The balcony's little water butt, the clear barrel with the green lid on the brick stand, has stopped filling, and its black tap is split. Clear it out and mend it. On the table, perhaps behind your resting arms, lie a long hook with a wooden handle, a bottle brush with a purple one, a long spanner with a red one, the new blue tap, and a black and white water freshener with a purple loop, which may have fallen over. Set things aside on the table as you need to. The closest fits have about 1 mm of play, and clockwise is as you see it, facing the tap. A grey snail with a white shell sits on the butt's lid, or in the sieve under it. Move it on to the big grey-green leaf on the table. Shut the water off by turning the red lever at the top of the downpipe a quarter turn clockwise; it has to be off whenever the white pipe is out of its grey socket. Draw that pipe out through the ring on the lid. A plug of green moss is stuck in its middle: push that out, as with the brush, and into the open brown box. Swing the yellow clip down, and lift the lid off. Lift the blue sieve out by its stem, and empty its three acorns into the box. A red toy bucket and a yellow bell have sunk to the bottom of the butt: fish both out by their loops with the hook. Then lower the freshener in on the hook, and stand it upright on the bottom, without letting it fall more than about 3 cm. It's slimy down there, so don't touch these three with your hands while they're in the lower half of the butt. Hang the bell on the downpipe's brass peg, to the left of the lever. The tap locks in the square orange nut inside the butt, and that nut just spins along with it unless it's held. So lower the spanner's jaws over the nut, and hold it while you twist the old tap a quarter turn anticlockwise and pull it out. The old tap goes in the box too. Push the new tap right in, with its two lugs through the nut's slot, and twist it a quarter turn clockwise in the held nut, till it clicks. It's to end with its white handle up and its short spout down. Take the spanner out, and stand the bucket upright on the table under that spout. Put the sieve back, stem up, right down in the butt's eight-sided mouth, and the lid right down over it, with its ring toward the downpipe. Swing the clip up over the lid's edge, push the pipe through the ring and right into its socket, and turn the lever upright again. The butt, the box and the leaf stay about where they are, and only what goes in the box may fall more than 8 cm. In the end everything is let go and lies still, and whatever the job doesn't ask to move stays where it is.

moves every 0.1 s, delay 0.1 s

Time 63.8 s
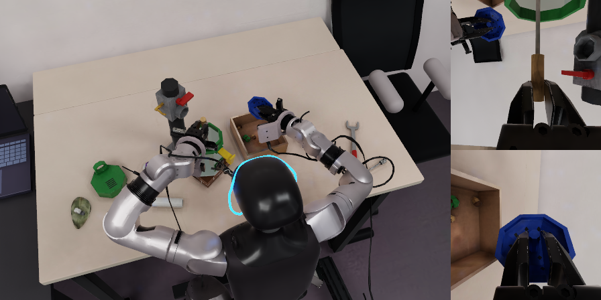C558 R521732429435537567482407533011e579716362 L484701394523538590403500524013e443692324

R503498503
R503497503
R503498503
R503498503
R503498503
R503498503
R503498503
R502498503
R502498502
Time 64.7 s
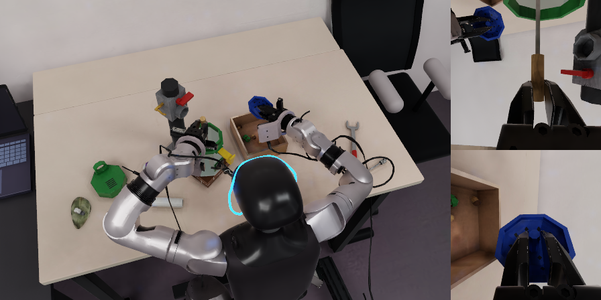C558 R521731429436536568483407533011e580716362 L483700394522538590403500524013e443692324

hold
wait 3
R505500503499503503490
R509502505497506506490
R521505511492512514490
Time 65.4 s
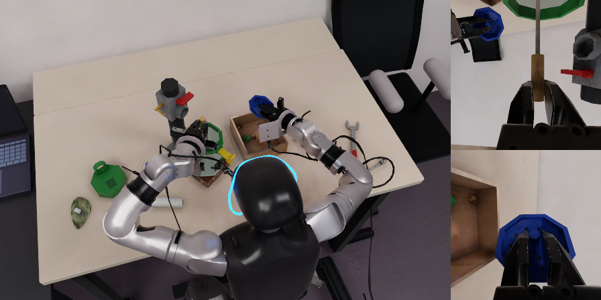C558 R522731430436535569485407534011e580717362 L483700394522538590403500524013e443692324

R530508516489517521490
R541509520486523528490
R547509522486526532490
R550511522486528534490
